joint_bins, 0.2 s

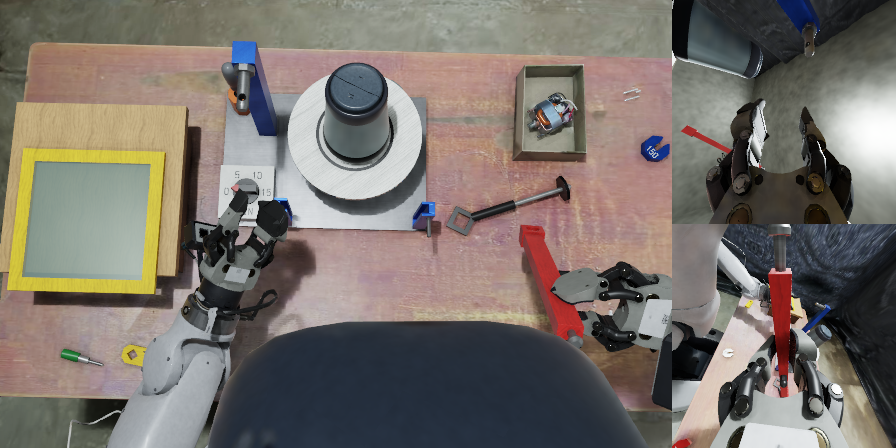R joints -43 18 18 -122 -77 -26 -63, 230 -215 384, 9 99 -13, 89 -2 45, 17. L joints 111 -77 -75 -102 -54 -25 -34, 353 128 264, 86 -39 32, 7 71 70, 44. Camera 188 23 1067, 17 0 -98, 3 -100 0

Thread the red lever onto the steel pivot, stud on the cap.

126 109 124 131 135 137 132 0 128 128 128 128 128 128 128 94
